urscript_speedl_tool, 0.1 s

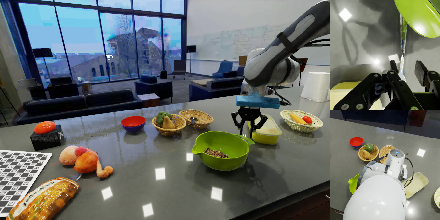R 338 350 613, -4 99 -9, -92 0 38, 34. Camera 416, -1 35 94, 100 4 0

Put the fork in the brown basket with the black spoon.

speedl(in_tool([-0.006, -0.003, 0.077, 0.00, 0.00, 0.00]), a=5)
rq_move(158)
